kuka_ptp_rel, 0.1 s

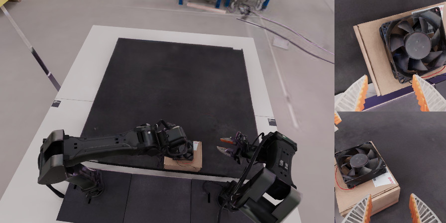R joints -31 71 44 -82 -60 -111, 193 -241 199, 38 80 -46, 90 -43 -1, 37. L joints -67 87 69 -50 -13 -52, 167 -24 178, 33 -25 -91, -27 -95 17, 43. Camera -99 -18 885, 53 2 -85, 8 -100 3

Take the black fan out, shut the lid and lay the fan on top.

R: GRIP(60.4)
L: PTP_REL {A1 0.83, A2 -5.11, A3 -4.76, A4 3.32, A5 1.70, A6 6.40}
L: GRIP(58.6)
